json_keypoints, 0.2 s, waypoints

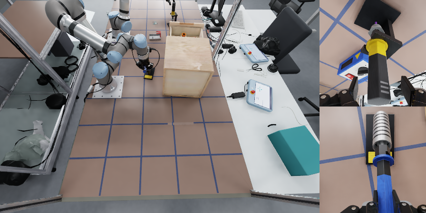R 340 -327 166, 3 15 -99, 99 -16 0, 23. L 612 600 232, 40 -41 -82, 72 70 -1, 65. Camera 424 -1124 996, 2 48 -88, 100 -2 2
{"right": {"points": [336.8, -345.5, 284.9, 319.0, -323.7, 166.3, 361.1, -330.5, 166.4]}, "left": {"points": [564.4, 649.9, 330.5, 642.4, 629.7, 232.0, 581.8, 570.8, 232.4]}}

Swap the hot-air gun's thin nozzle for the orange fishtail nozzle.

{"right": {"points": [339.2, -329.5, 272.9, 332.4, -309.5, 154.3, 352.4, -312.8, 154.4]}, "left": {"points": [582.0, 629.4, 292.6, 659.9, 609.6, 193.9, 599.4, 550.0, 194.6]}}
